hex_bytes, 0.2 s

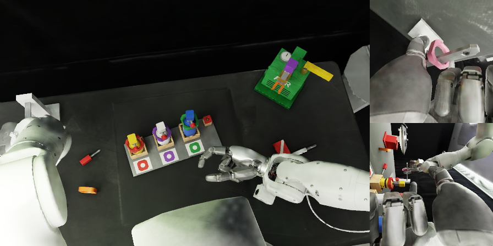R 55 855 165, -91 -1 -42, 35 -58 -74, 38, tips -54 -71 200, -51 -117 200, -27 -76 100, -7 -79 93, 14 -82 84. L -434 914 276, -5 98 17, -98 -1 -19, 58, tips -53 62 198, -51 131 199, -26 77 98, -6 78 94, 16 80 88. Camera 1028, 0 94 33, 100 0 0

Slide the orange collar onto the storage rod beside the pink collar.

800800800800800800932800800800800800800800800800800800800800800800800800800800800800604800800800800800800800800800800800800800800800
